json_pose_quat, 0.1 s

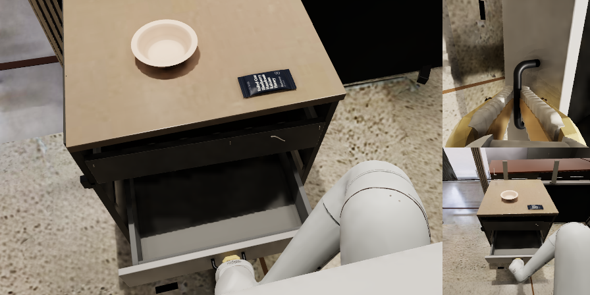R 418 -20 -385, 51 0 -86, 86 -1 51, 4. Camera 153 60 688, 51 -12 -85, -22 -98 0
{"arm": {"position": [0.418, -0.020, -0.385], "rotation": [0.184, 0.684, 0.680, 0.188], "gripper": 0.004}}

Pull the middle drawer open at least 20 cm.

{"arm": {"position": [0.410, -0.021, -0.386], "rotation": [0.183, 0.684, 0.682, 0.185]}}
